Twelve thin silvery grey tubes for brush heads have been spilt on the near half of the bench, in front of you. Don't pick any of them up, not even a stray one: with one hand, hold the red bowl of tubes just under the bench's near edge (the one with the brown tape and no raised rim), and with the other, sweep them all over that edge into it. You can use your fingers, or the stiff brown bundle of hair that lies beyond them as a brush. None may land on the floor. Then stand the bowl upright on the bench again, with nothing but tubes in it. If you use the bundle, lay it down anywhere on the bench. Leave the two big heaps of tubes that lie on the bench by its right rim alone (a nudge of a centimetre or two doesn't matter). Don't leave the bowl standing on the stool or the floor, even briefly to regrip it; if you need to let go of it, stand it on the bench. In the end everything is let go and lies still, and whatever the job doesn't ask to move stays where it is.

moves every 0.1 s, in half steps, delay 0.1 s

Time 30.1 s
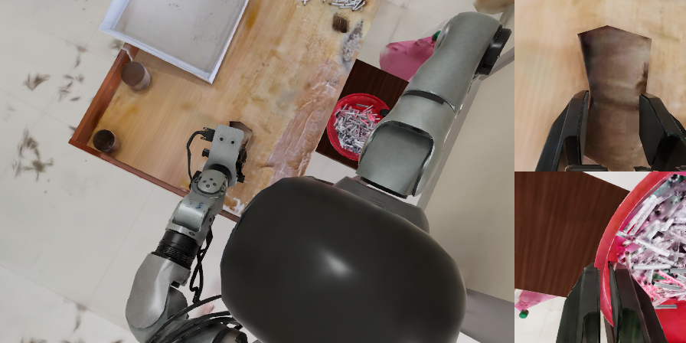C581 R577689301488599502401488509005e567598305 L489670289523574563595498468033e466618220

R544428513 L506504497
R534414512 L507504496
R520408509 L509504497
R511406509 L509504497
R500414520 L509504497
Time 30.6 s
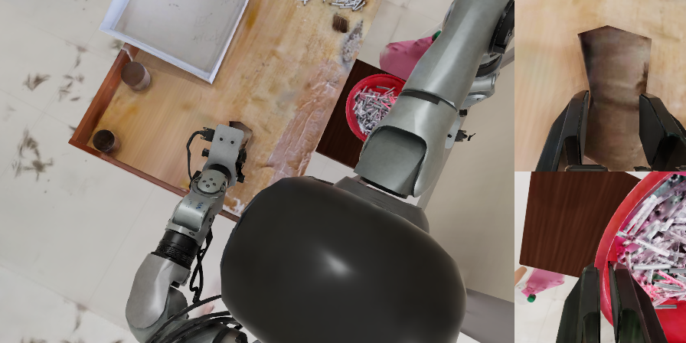C581 R583673306488599502401488508005e563587306 L489670289523574563595498468033e466618220

R490422524496504499496 L509504497
R472438538 L509504497
R454454542 L507504496
R434476547 L507504496
R424488551 L509504497
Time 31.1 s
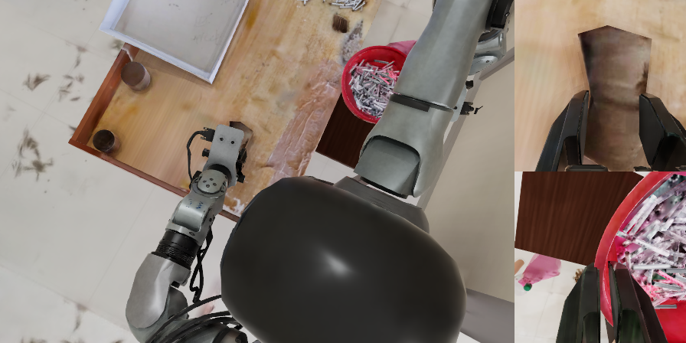C581 R574658315488599501401488508005e554575306 L489670289524574563595497467033e466618220

R414498552 L507504499
R409500555 L506504497
R407500556 L506504497
R401500559 L506504497
R400500561 L504504499
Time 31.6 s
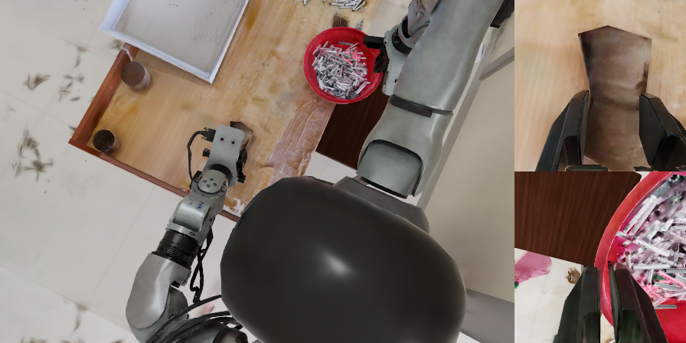C581 R557659325490600500401490510005e552573305 L489670289524574563594497467033e466618220

R397500560 L506504497
R409502555 L503504497
R420504552506498503496 L503504497
R443508539507500502496 L504504499
R460508533507500502496 L504504499
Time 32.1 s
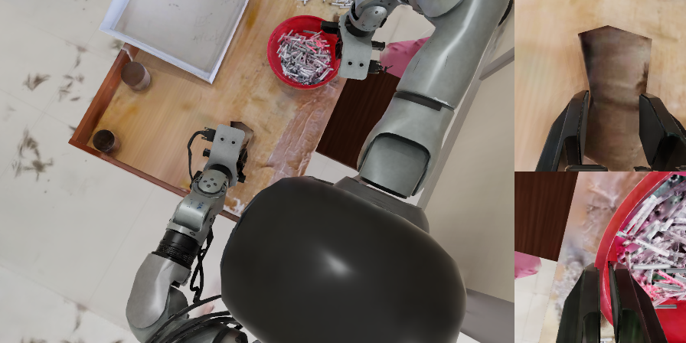C581 R540662333491600497401491510005e556581308 L490670289524574563594497467033e466618220

R478508527507498502496 L503504497
R483506522506498503496 L503504497
R500500500500500500496 L500500500
R500500500500500500496
R494492497
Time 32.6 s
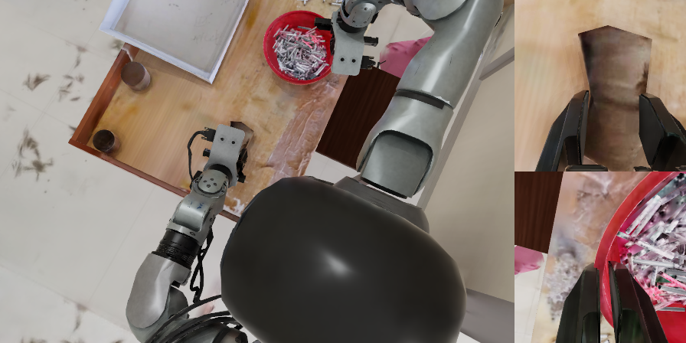C581 R540663335495600498401495510005e557584309 L490670289524574563594497467033e466618220

R490488504
R490490504e499494499
R487492510504500504496
R486492511
R484490512504500504496
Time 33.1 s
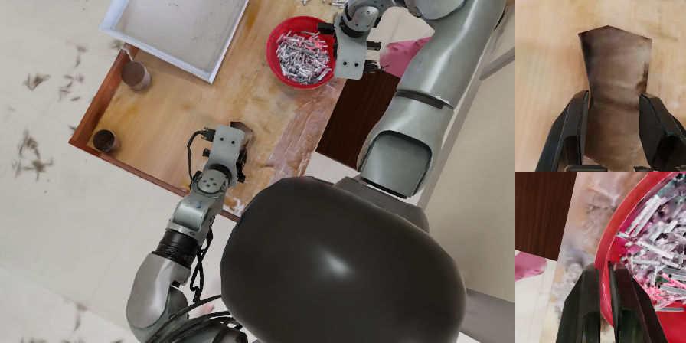C581 R541664333495600496401496511005e557583309 L489670289524574562594497467033e466618220

R486490514504500504496
R486490514504500504496
R484492512504500507496
R484492512504500507496
R484492512504500507496
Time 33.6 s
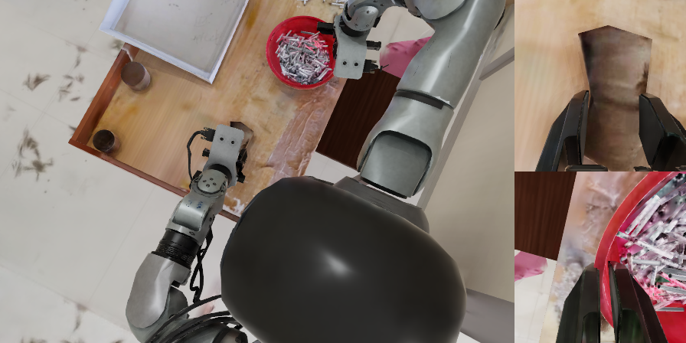C581 R540663333495600496401496511005e557583309 L489670289524574562594497467033e466618220

R488492511
R488492511
R488492511
R488492511
R488494511
R488494511504500504496
R488496511507498507496
R490498513508498509496
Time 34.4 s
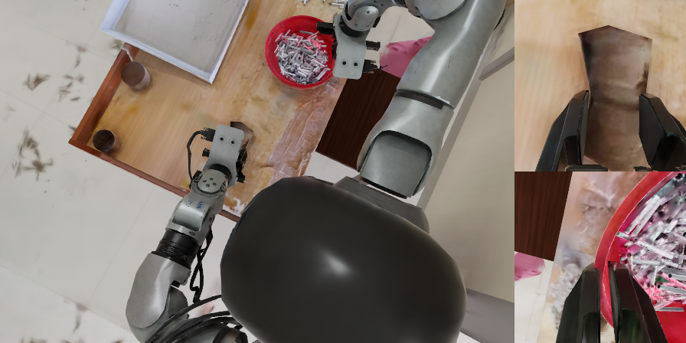C581 R540664333493600497401494511005e557583308 L489670289524574562594497467033e466618220

R491498511510498507496
R491496514508498506496
R491496511507498504496
R491494511506498503496
R491494511
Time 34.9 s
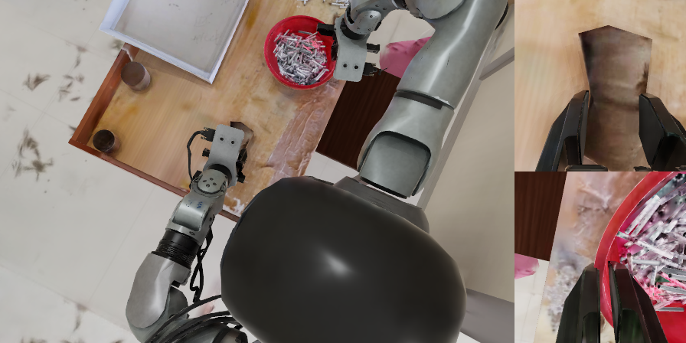C581 R539664333490600499401490510005e557583308 L489670289524574562594497467033e466618220

R491494511
R491494511
R493494513
R493494513
R493494513
R493494513
R493494513
R491496511
R491496508
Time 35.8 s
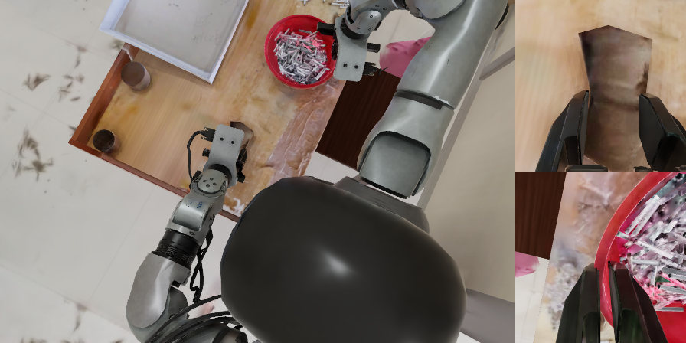C581 R540664333490600500401491510005e557582308 L489670289524574562594497467033e466618220

R493494510
R491494508503498503527 L500500500501500501536
R491496508503498503527 L500500500501500501536
R496496507503498500519 L500500500500500500530
R494496506 L503500500500500500510
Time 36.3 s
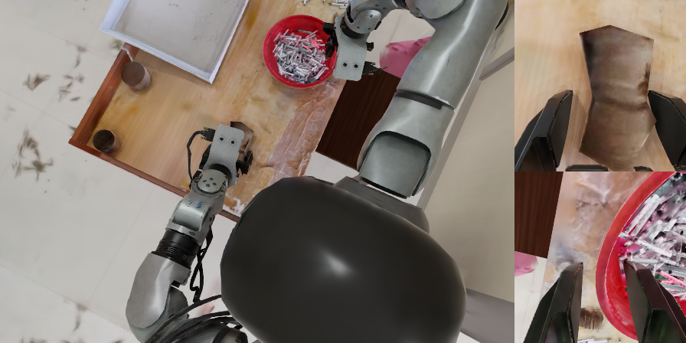C581 R539664334490599500401490510029e557582308 L489670289524574562594497467063e466618220

R494496506
R494496506
R493494507
R493490507 L501494499
R494486506 L501488496
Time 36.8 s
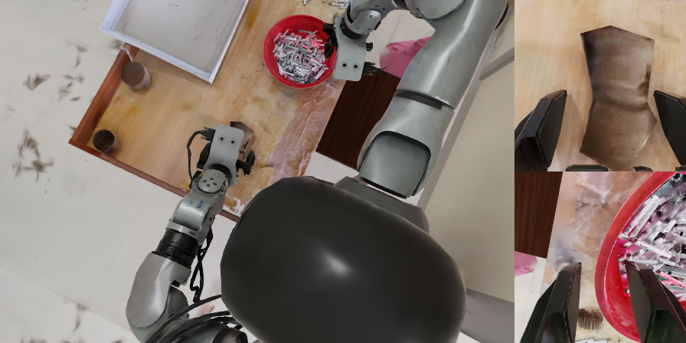C581 R539664334490599500401490510030e556582308 L489670289523575562595498467068e466617219

R494474506 L500472494
R497466503 L495460489
R503456503500500506500 L489442480
R510452502498502507500 L486432474
R515456505500502508500 L478432469
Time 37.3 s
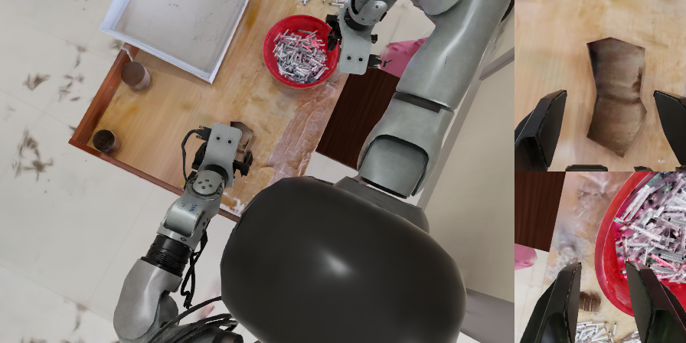C581 R540657334489599501401489508030e554577307 L487662287523574563595499467068e463613217

R518462507501502510500 L479436467
R520476509501502510500 L482452473
R521482510501500507500 L490466479
R518492507 L497484489
R513496504 L497492494
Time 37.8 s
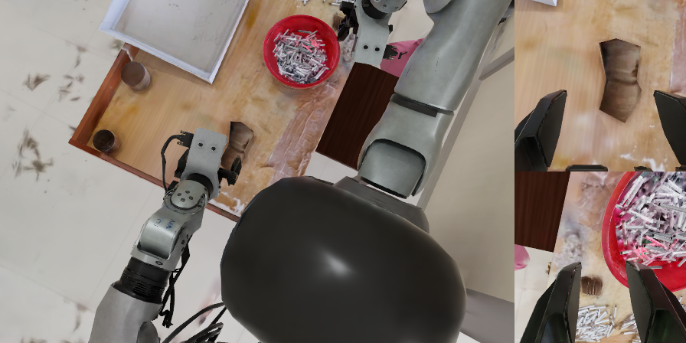C581 R543651336481598501402481510030e552573305 L483651281523574563594498467068e460606211

R506498503
R504498504 L497498500
R504498504 L496498499
R504498504 L496498499
R503500503 L497498500
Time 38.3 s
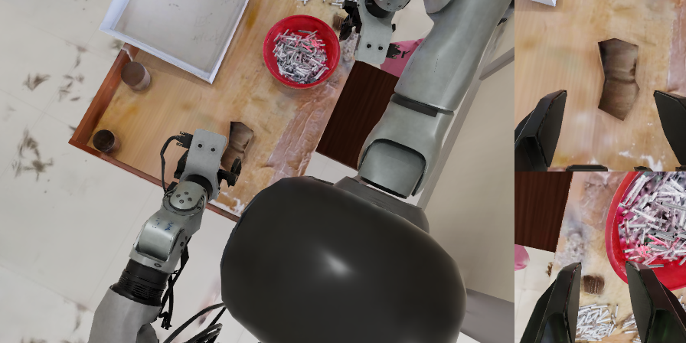C581 R543651336481598501402481510030e552573305 L483651281524574562594498467068e460605211

R503500503 L497498500
R503500503 L497498500
R504500501 L497498500
R503500503 L497498500
R503498503 L497498500
R503498503 L497498500
R503498503 L497498500
R503498503 L497498500
R503498503
R503498503
R503498503
R504498504
R503498503
R503498503
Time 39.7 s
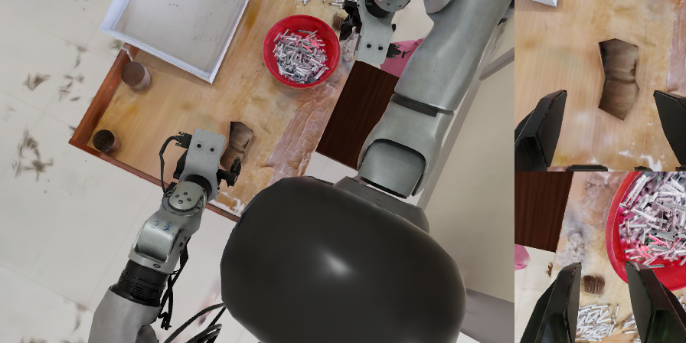C581 R543651336481598501402481510030e552573305 L483650281524574563594497467068e460605210

hold
hold
hold
hold
hold
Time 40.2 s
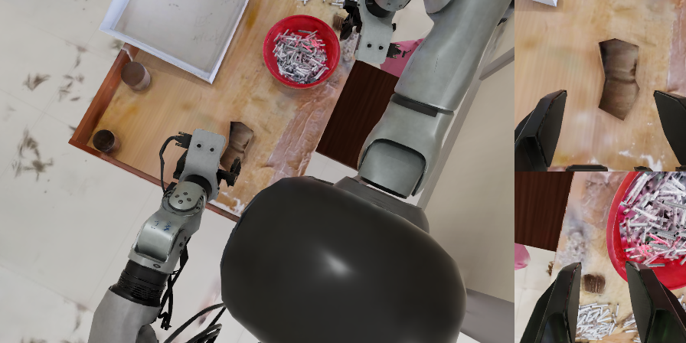C581 R544651336482598502402482510030e552573305 L483650281524574563594497467068e460605210

done
